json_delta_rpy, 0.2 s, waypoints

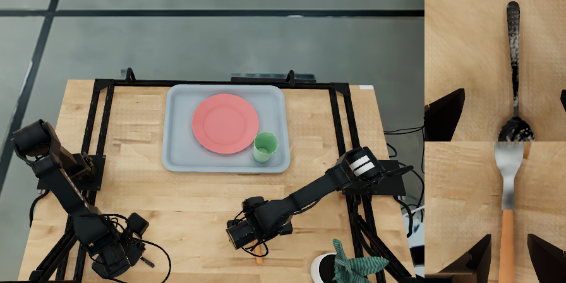R -182 -109 41, 0 1 -100, 15 -99 -1, 29. L -241 278 40, -10 -18 -98, -83 56 -1, 80. Camera -318 30 1043, 40 0 -92, 2 -100 0

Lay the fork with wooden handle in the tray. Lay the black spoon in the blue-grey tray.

{"right": {"position": {"x": -0.9, "y": 0.0, "z": -3.7}, "rotation": {"roll": -0.5, "pitch": 0.5, "yaw": -0.4}}, "left": {"position": {"x": -3.9, "y": 1.6, "z": -1.9}, "rotation": {"roll": 0.4, "pitch": 0.5, "yaw": 0.1}, "grip": 0.99}}
